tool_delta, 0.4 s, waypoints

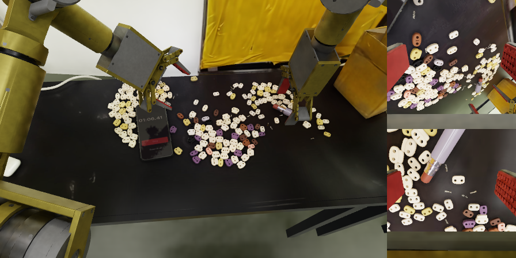R 238 516 371, -1 100 2, 5 2 -100, 83. L -25 485 396, 55 81 18, 46 -48 75, 83. Camera 559, 2 86 51, 100 -2 0

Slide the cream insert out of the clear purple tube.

R501501502500500500500 L460508541519500551500
